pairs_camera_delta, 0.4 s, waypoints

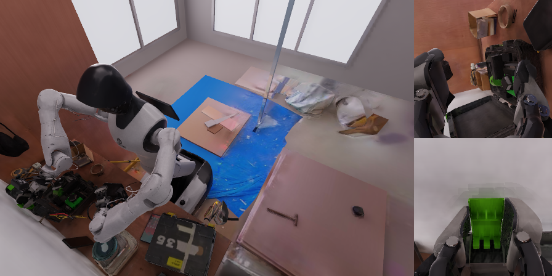R -874 317 964, -47 82 -34, -87 -37 31, 32. L -555 298 1101, -36 -43 83, 21 83 52, 65. Camera 1278, 0 -65 -76

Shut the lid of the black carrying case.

R: position x=+3 y=-6 z=+1 rotation rx=-6.9 ry=-3.0 rz=+2.6 grip=-11 | L: position x=+0 y=+0 z=+0 rotation rx=+0.0 ry=+0.0 rz=-0.1 grip=+1
